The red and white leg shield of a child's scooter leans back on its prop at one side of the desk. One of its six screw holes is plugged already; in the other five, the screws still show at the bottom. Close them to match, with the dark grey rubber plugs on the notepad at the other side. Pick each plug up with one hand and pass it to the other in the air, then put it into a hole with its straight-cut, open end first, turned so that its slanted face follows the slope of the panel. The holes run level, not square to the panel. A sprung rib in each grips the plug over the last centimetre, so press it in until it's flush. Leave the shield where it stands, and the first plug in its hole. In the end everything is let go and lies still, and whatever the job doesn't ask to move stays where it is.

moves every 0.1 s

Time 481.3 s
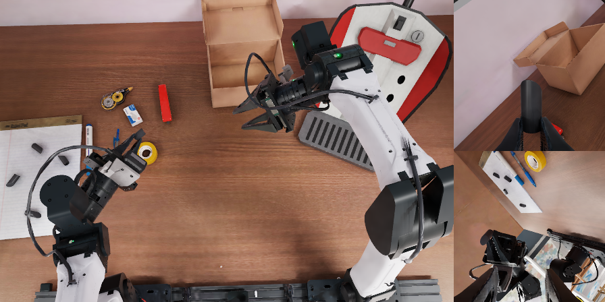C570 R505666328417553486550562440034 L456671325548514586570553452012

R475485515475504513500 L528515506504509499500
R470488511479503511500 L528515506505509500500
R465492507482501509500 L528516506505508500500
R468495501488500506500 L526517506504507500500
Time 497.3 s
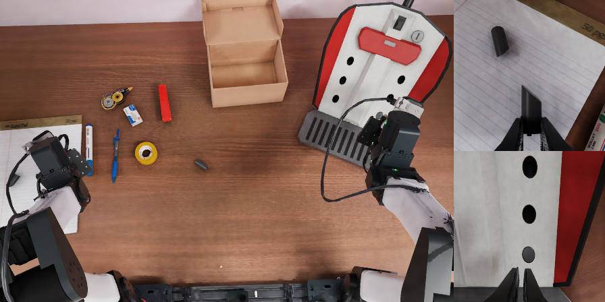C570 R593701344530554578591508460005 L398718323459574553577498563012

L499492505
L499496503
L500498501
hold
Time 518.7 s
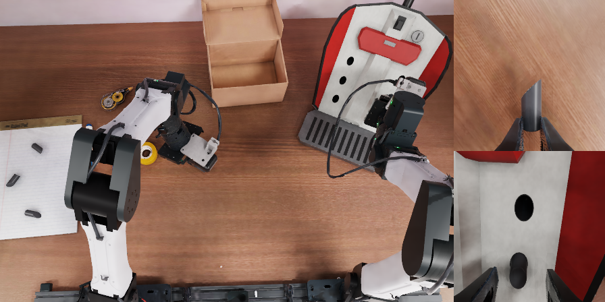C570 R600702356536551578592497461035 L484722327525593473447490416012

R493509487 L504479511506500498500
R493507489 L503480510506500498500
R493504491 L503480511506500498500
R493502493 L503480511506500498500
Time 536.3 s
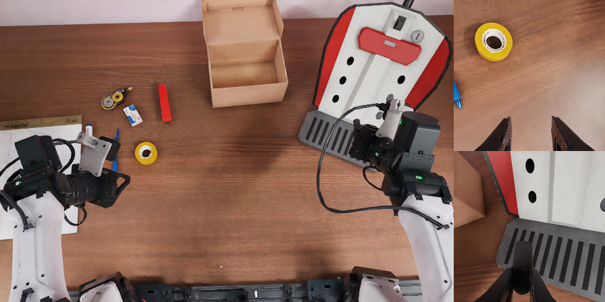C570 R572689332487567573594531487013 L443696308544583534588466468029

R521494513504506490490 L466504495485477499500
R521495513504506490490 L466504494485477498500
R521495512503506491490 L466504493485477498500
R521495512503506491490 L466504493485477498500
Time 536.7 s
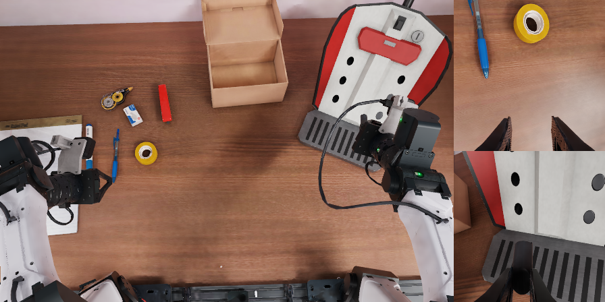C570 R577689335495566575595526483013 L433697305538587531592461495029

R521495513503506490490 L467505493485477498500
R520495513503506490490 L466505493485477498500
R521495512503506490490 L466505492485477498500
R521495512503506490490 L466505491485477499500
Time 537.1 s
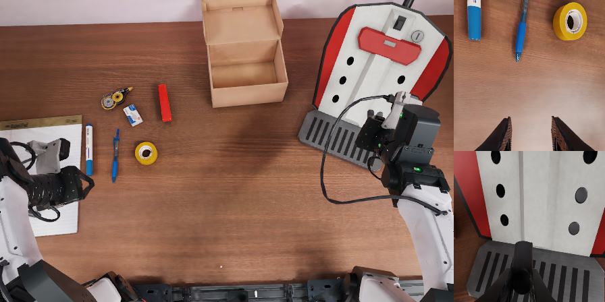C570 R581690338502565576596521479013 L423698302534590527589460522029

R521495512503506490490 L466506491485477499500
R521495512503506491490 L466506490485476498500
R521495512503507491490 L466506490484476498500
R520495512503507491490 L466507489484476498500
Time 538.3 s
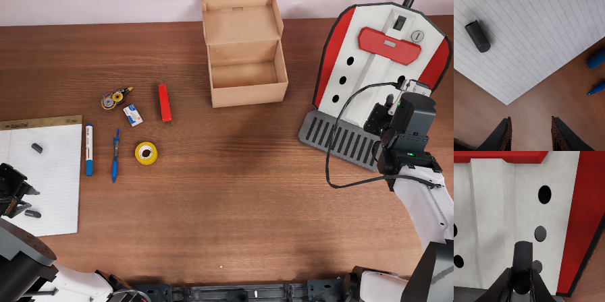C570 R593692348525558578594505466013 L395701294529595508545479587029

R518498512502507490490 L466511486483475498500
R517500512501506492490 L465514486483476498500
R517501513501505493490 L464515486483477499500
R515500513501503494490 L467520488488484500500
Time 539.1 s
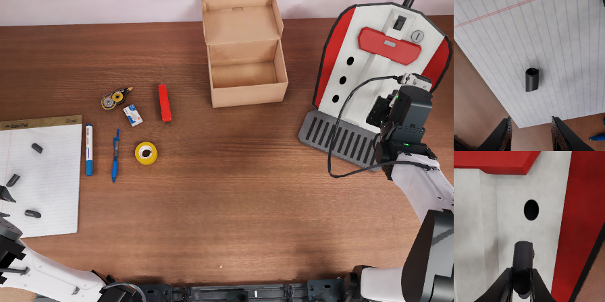C570 R597695353531556577592500462013 L381709290532595499518495598029

R510499511501502496490 L494515498
R511500512501502497490 L497515498
R511500511501502497490 L500515498497499500500
R510498508501502497490 L502515495496499498500
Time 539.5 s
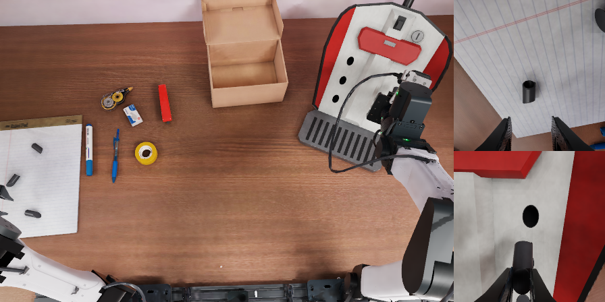C570 R599696356532556577592500461013 L378710291529596501517494598029

R509498508501501497490 L505516494495499497500
R509499509501501497490 L507519494495500497500
R509500510501501497490 L508520495496500497500
R507499508501501497490 L509518494495500497500
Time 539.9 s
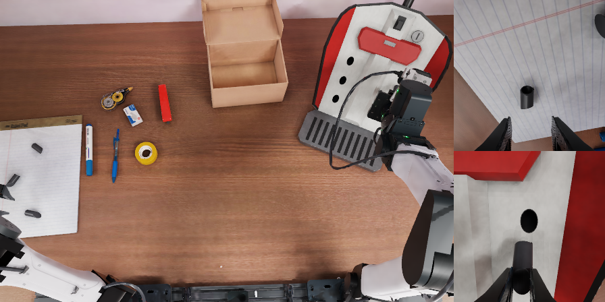C570 R600698358532556576592500461013 L379712292528596501516494598029

R506497506501501497490 L508515493495500496500
R506495505501501497490 L507514493496500497500
R506495504501501497490 L506514493496500497500
R506496504501501497490 L507513492496500497500
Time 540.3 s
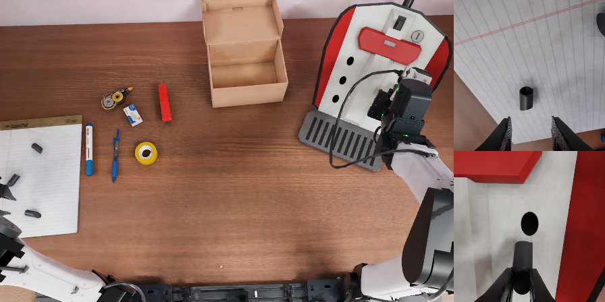C570 R600697358532555577592500461013 L379713292528596501516494599029

R506497503501501497490 L507512493496500497500
R506498502 L505510494496500497500
R505498501 L502507496497501498500
R503499500 L501503498
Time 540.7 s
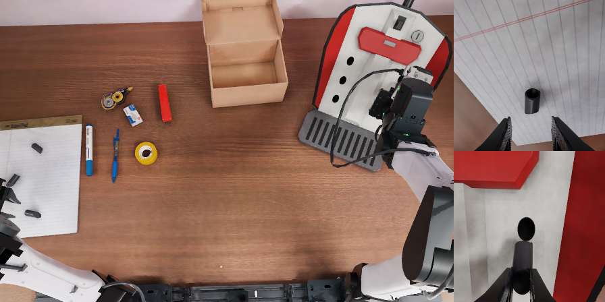C570 R601697359534554577592498461013 L380716290531595498516497599029

hold
hold
hold
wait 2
R500502502 L501505500
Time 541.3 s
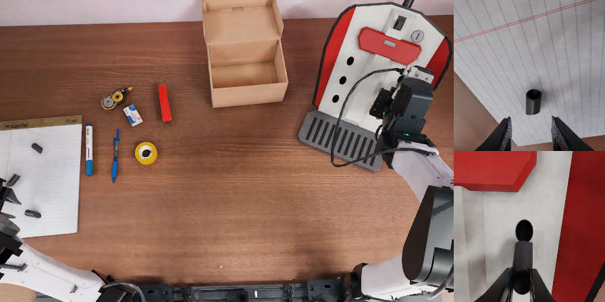C570 R601696359535554577592498460013 L380716290531595497516498599029

R501503504501499501490 L503511500501501501500
R502503505 L506516499500502500500
R502503506501498502490 L509516499
R500502507501498502490 L507513499
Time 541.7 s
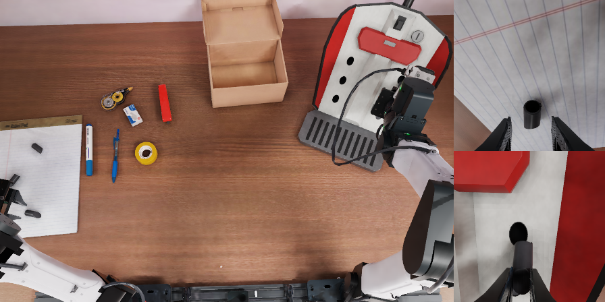C570 R603698360536553577591498459013 L382720290530595497518497598029

R499502507502497502490 L506513499
R498503506501497502490 L504510498
R497505506501497502490 L504509498
R497507505500497502490 L503506499
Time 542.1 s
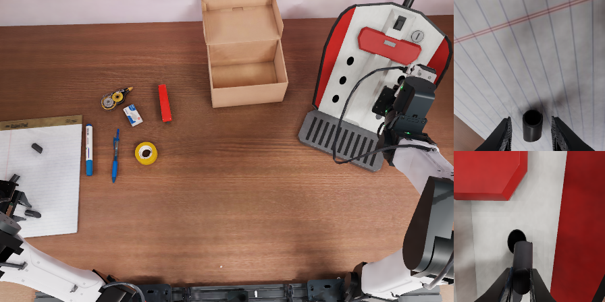C570 R604697362535551578591499459013 L383723290530595497518498598029

R497509504499497502490 L502503499
R497510503498497502490 L501502499
R499509502498498502490 L501502499
R501505503 L501502499
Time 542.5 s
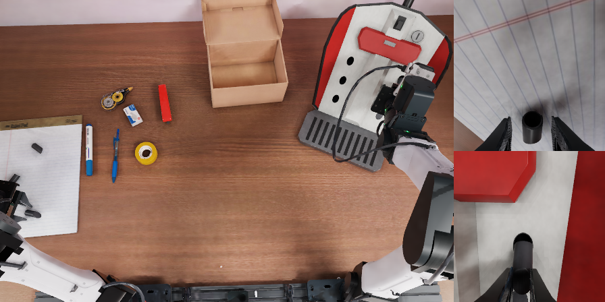C570 R603698363533552579592500461013 L383724290530595497518498598029

R501505505 L501502499
R501504506
R502504506
R501504504
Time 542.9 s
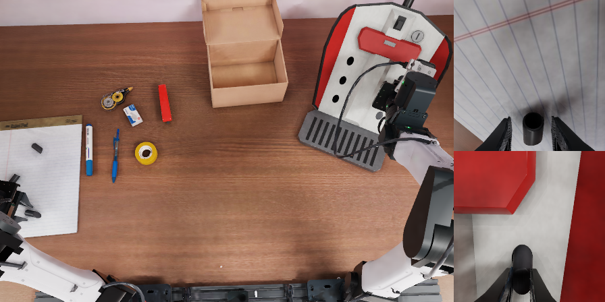C570 R604698366533551579592500461013 L383724290531595497518498598029

R500504504
R500503504
R500503504
R500503504
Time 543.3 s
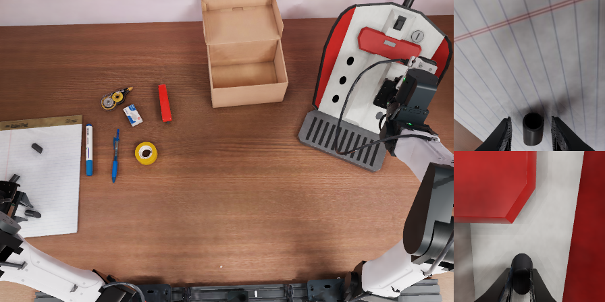C570 R605698367533552579592500461013 L383724290531595497518498598029

R500503502
R499503501
R499503500
R499503500
R499503500
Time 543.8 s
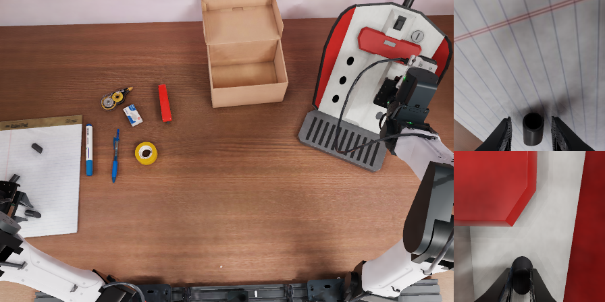C570 R605698368533552579592500461013 L383724290531595496518498598029

R499503500
R499503500
R500503500
R500503500
R500503500
R500503500
R500503500
R500503500
R500500500 L500499500500501500479
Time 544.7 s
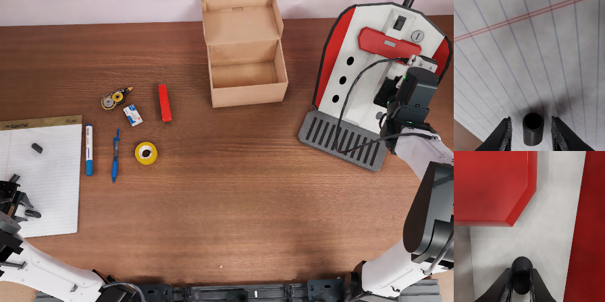C570 R605698368533552579592500461013 L383724290531595496518498598022

R499498499 L500499500500501500479
R500498499499500501524 L500500500500501500492
R500498499500500501524
R499498500500499501516
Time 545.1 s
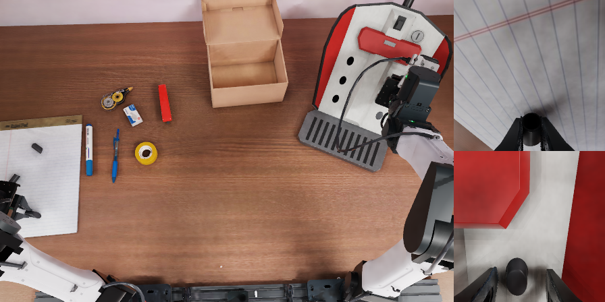C570 R606698367534553578592500460035 L383724290531595496518498598013

R496499500
R496499500
R496499500
R495491499 L500494500
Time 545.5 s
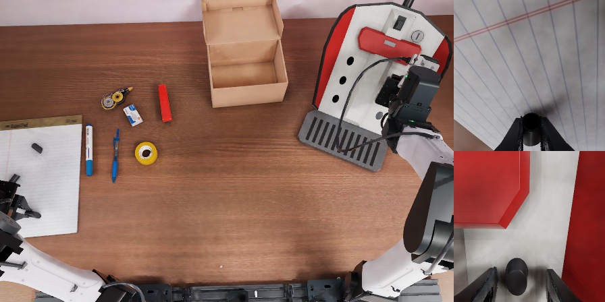C570 R606698367534553578592500460035 L383724290531595496519498598013

R495484498 L500489500
R494483494 L499482501
R494481494504499500500 L497477502
R494483493504500499500 L493474505502500503490
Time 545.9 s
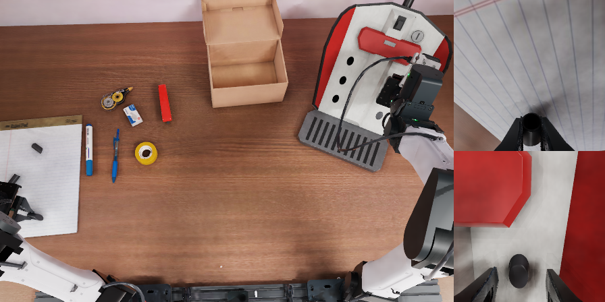C570 R605695366533554577592500461035 L385722288535594494519499598013

R494491491 L489473507503500505490
R495498489 L490474507504500505504
R494503488 L490477507504499506500
R493505488 L490479507504499506500
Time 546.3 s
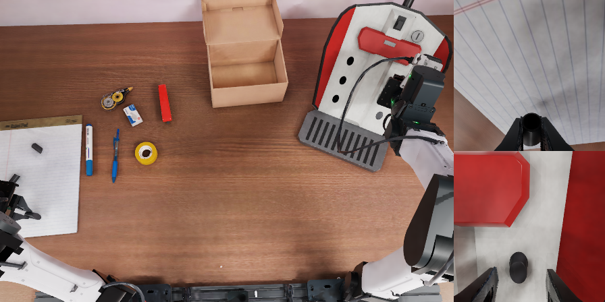C570 R605694364533554578592500461035 L385720289535593493519500598012

R493505488 L490480507504499506490
R493504489 L491480507504499506490
R493502491 L491481506504499506504
R494499493 L491481506504499506500
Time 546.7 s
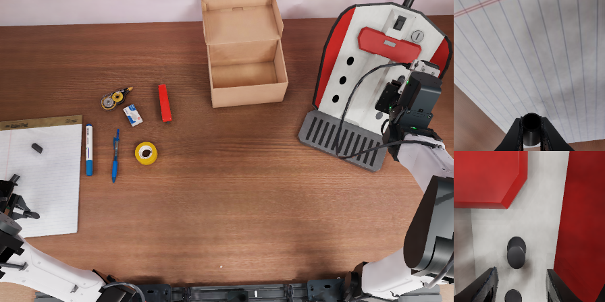C570 R604697362533554577592500461035 L384719289533594495519499598012

R495498495 L492484506503499505500
R495497495 L496491503501499502490
R495497495 L499498501500499500504
R495497495
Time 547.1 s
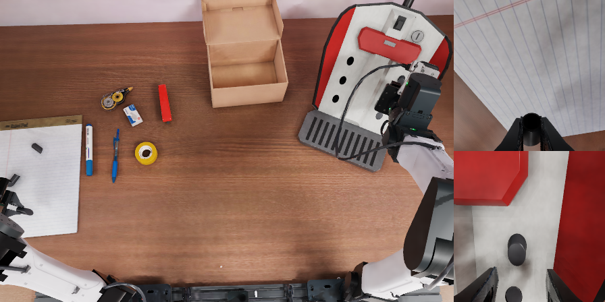C570 R604696362533554578592500461035 L383715290530595497519497598012

R496497497
R498499498 L500501500500500500490
L500501500500500500504
hold
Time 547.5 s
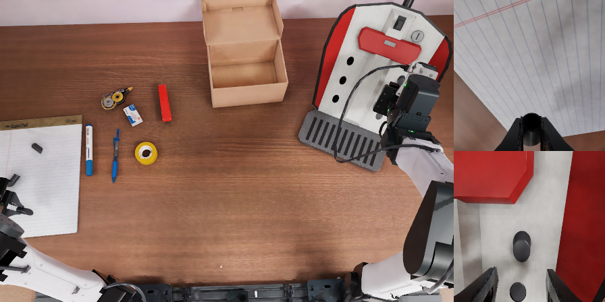C570 R603696361532553578592500462035 L383715290530595497519497598012

hold
hold
L500501500500500500490
R501504501500500500471
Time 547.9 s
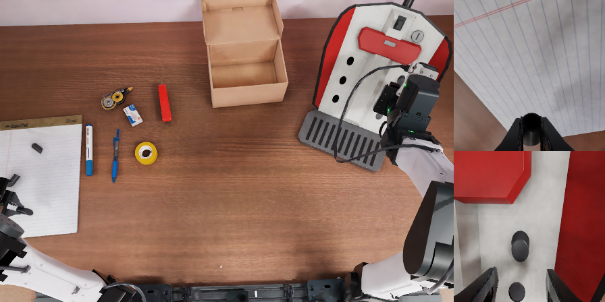C570 R603696361533553578592500461026 L383715290530595497519497598012

R501509503500500500471 L500501500500500500504
R502512504500500501488
R503518504
R503521505496499501500
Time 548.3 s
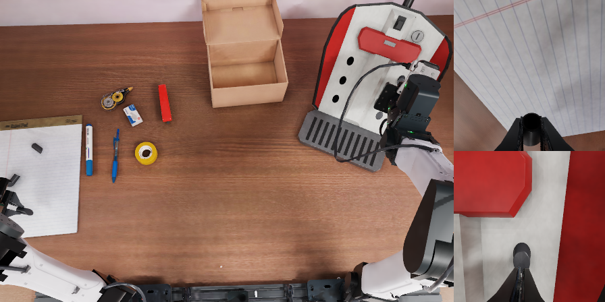C570 R604695363533550580592501461003 L383715290530595497519497598012

R504520506495499501500
R505515507496499501500
R505510510
R505506512
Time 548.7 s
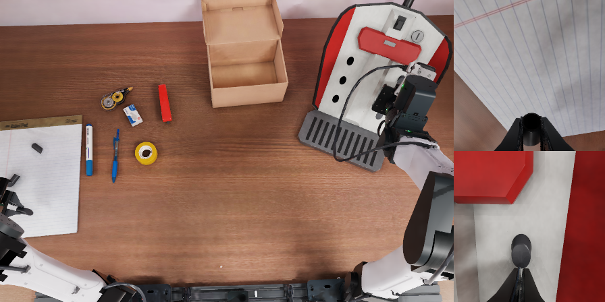C570 R604698364533552579592501461003 L383715290530595497519497598012

R505504513
R505505512
R505506511 L501500499500500499490
R505507509
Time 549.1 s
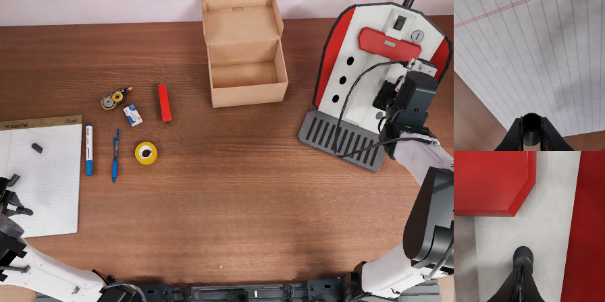C570 R604698366533551579592501461003 L383715290530595497519497598012

R505507509 L500501500500500500504
R505506507
R505507506
R504507506 L501500499500500499490
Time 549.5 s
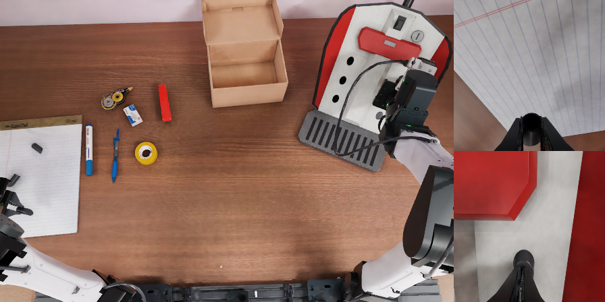C570 R604698366533551579592501461003 L383715290530595497519497598012

R505507506
R504506504 L500501500500500500504
R502507501
R501507499
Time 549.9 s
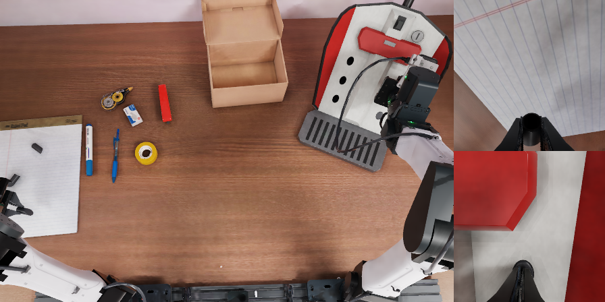C570 R605698368532551579592501462003 L383715290530595497519497598012

R501506499 L501500500500500500490
R501506498
R501506498 L501500500500500500504
R501506498 L501500499
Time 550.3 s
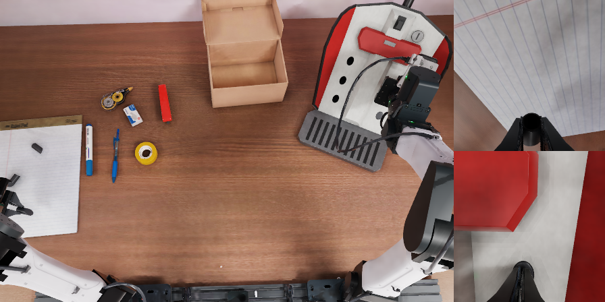C570 R605698368532552579593501462003 L383715290530595497519497598012

R501506498
R500506498 L501500499499500499490
R500506498 L501500499499500499504
R500506498
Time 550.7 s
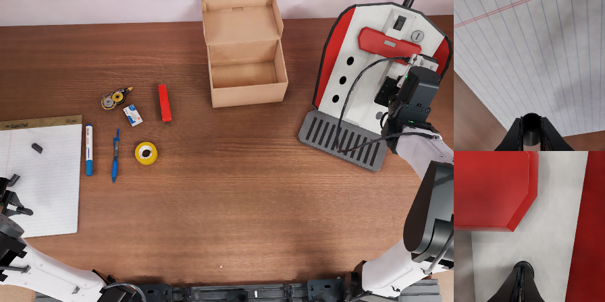C570 R605698368532552580593501462003 L383715290530595497519497598012

R500506498
R498503494 L503493502501502499490
R496500490 L507485503502505499490
R493496483499501500531 L516477510505509499504
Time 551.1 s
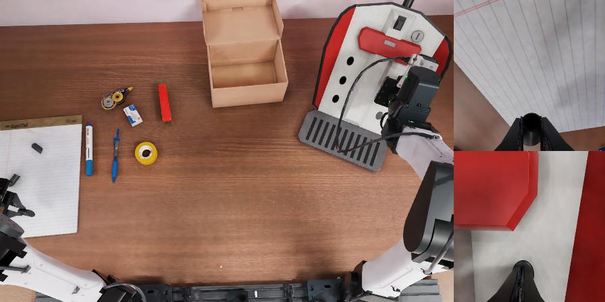C570 R605698367532552579592500462011 L385714289532594495520498598012

R491492478499501500531 L522471518508514500500
R490489482501500500514 L519474518508512501500
R481475484505497499500 L521479517508511500500
R471466482508496498500 L524484515507510498500
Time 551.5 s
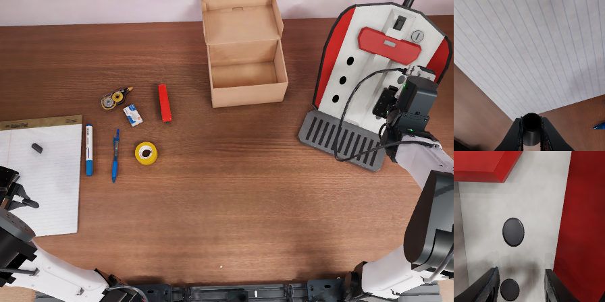C570 R603701360532557576592499462033 L389708294530595497531493595012

R464464480508494498500 L528484515507511497490
R459467481508494498500 L532485515507512497490
R459474481508494498500 L533486515507512497504
R458478481507495497500 L533487515506512496500
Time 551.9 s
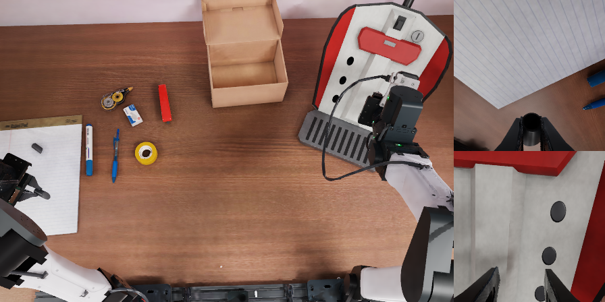C570 R590695354526554580596498471033 L397704299531595498541488590012

R458480481507496498500 L533488515506512496500
R459479482508496498500 L534489514507511496490
R461480481508497499500 L534489513507511496504
R461482482508498499500 L533489514507511496500
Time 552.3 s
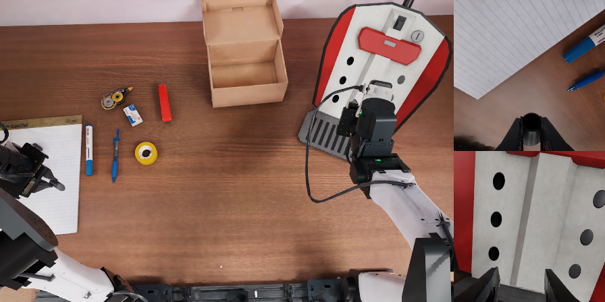C570 R576694349520552583598496479033 L406702304533594499551484585012

R461483482508498499500 L533489515507511496500
R462484482508498500500 L534490514507511496490
R463485482508499500500 L534491514507512496490
R463484482508499501500 L534491515507512496504
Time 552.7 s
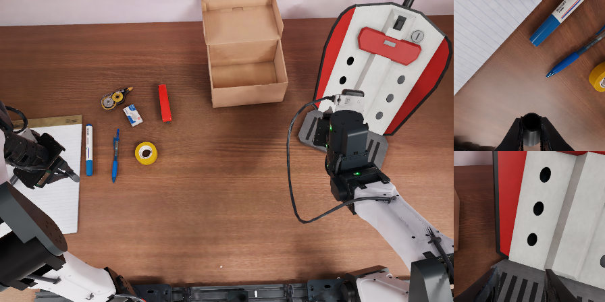C570 R562693345515549586599493487033 L415699309535594499559479578012

R464485482508499501500 L533492515507511496500
R465485482508499501500 L533492514507511496500
R464486482508499501500 L534491514507511496500
R465487483508499501500 L533491515507511497490
